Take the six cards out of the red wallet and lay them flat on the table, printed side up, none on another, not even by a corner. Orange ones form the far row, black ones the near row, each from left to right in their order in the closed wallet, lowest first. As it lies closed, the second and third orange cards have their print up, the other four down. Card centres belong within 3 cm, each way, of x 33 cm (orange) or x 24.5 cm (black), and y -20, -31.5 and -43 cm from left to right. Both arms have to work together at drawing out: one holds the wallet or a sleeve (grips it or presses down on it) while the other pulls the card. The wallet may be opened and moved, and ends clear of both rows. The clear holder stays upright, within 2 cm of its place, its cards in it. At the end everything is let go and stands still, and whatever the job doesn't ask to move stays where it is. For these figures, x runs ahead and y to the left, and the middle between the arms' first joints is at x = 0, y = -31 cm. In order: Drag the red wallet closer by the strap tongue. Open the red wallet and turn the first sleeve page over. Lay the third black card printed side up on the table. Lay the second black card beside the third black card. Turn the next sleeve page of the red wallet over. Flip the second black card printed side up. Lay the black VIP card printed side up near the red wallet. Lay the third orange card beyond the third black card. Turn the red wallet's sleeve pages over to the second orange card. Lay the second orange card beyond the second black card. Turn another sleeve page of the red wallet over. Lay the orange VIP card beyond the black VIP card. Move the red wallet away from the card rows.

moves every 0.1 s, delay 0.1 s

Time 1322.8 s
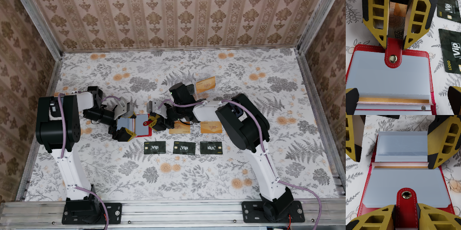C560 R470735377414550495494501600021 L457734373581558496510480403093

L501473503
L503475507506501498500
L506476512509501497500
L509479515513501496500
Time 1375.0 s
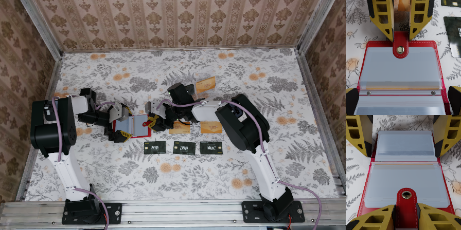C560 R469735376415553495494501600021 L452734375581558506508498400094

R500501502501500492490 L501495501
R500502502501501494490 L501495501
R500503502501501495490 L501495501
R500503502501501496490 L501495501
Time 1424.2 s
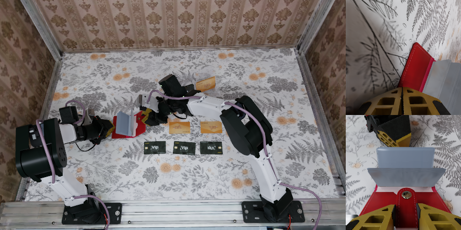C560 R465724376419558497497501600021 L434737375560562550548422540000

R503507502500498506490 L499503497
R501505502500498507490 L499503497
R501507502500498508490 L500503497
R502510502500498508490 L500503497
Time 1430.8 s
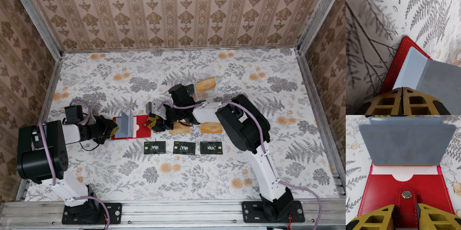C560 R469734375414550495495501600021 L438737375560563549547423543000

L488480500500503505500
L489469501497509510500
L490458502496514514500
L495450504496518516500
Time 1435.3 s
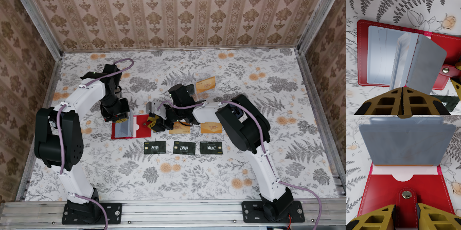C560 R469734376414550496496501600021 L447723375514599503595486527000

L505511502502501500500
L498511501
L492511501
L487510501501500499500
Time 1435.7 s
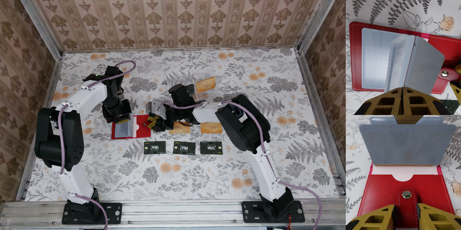C560 R469734376414550496496501600021 L448725375514599504595485526000

L484510501501500498500
L482510502503501494500
L484511502504502491500
L488511502505503488500
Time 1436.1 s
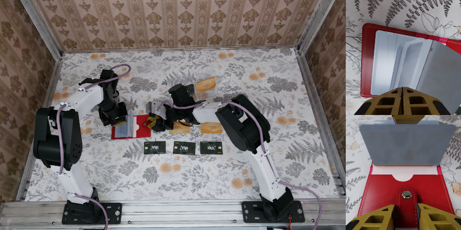C560 R469734376414550496496501600021 L443730374515599504594485529000

L493508504507504486500
L498502506507505488500
L501500507507505488500
L502499507507505488500
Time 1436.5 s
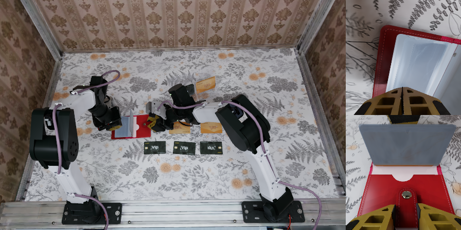C560 R469734376414550496496501600021 L439734373523597505593476529000

L502501504506504489500
L501503503505503491500
L502503503505503492500
L501504504505503493500
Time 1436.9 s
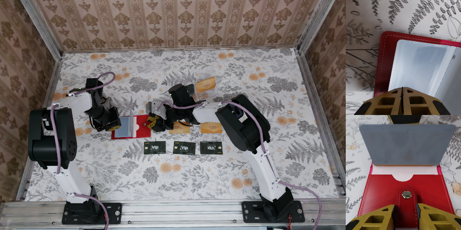C560 R469734376414550496496501600021 L439736374530595508591469528000

L500505503504503493500
L501503503503503494500
L502501503503503495500
L503501502502503496500
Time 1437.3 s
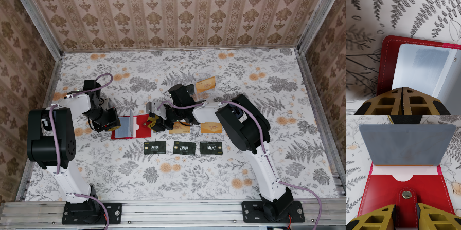C560 R469734376414550496496501600021 L438737374533594510590465527000

L502502501501503496500
L502502500501503496500
L502502499501503496500
L502502499501502497500
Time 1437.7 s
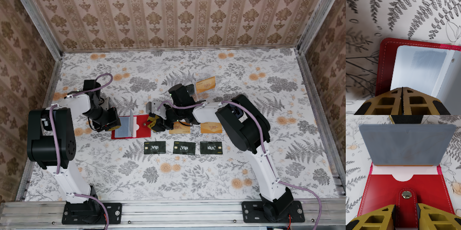C560 R469734376414550496496501600021 L438737375534594511590465526000

L502502499500502497500
L501501500501502497500
L501501500501502497500
L501501500501502497500
L502501500501502497500
L501501500501502497500
L501501500501502497500
R499500500500499500527 L501502500501502497500
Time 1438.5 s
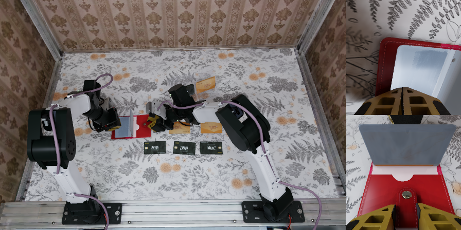C560 R469734376414550496496501600021 L438737375534594511590465526000

R500500500500499500527 L501503500501502497500
R499500500500499500519 L501503500500502497500
R498499501 L501503500500502497500
R494498502 L501503500500502497500
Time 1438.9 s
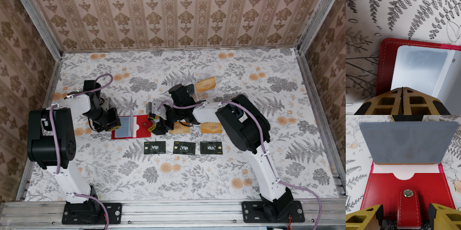C560 R469735375414551495496502600047 L438737375534594511590465526000

R490497502 L501503500500502497500
R485496502 L501503500500502497500
R480496503502500501500 L501503500500502497500
R478499502 L501502500500502497500
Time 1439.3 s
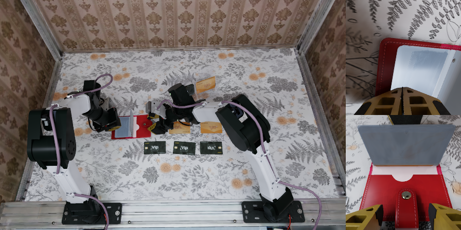C560 R469733376414551496496501600047 L438737375534593511590464525000

R477503499 L501502500
R482508498 L501502500
R485512499 L501502500
R487516500497501498500 L501502500
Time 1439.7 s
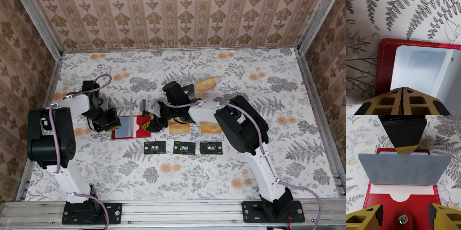C560 R464729376413549497495498600047 L439737375536593511589462524000

R485518500497501498500 L501502500
R486519499497501498500 L500502500
R487523498496500498500 L500502499
R487524498496500498500 L500502499
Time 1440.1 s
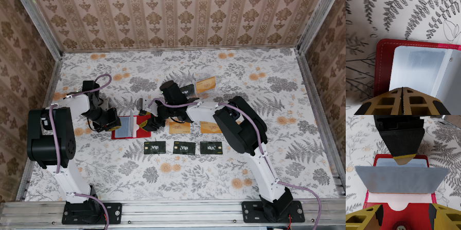C560 R461728376413549498496497600047 L439737375537592511589461524000

R486523499497500498500
R488521498497500498500 L500502499
R490521498497500498500
R492521499497500498500
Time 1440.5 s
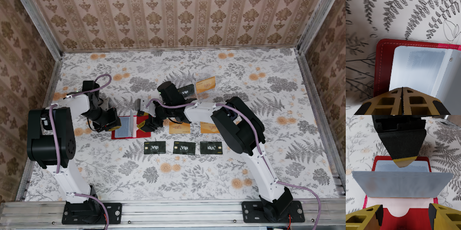C560 R459729376413549498496498600047 L439737375537592511589461524000

R493521500497500498500
R494522499497500498500
R494522499497500498500
R494522499497500498500 L499502499
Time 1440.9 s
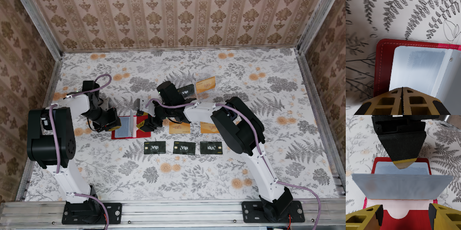C560 R459728376413549498496497600047 L439737375537592511589461524000

R494522499497500498500
R494522499497500498500
R494522499497500498500
R495520498497500498500
R497513498
R498503500
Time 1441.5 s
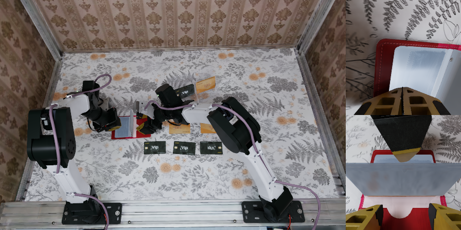C560 R458734376414551496496501600047 L439737375537592511589461524000

R498497502
R498497502
R498497502
R498497502
R498497502
R498498502
R499499501
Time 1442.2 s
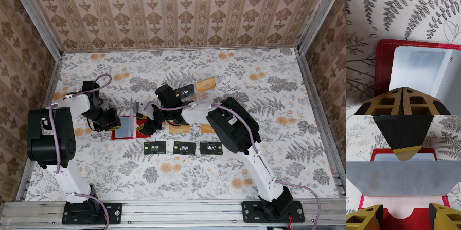C560 R458734376414551496496501600047 L439737375537592511589461524000

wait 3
R498501500
R496502500
R494502499
R492503499
R492502499
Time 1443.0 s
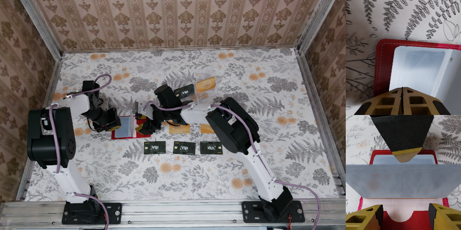C560 R457734376414551496496501600047 L439737375537592511589461524000

R492501500
R493500501
R493500501
R494500501
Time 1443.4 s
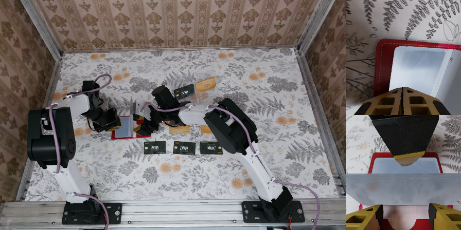C560 R455735375414551496496501600047 L439737375537592511589461524000

R494500501
R496501501
R497501501
R498501500
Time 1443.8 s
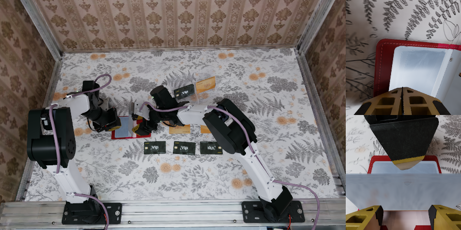C560 R453734375414551496496501600047 L439737375537592511589461524000

R498501500
R498501500
R498501500
R498501500
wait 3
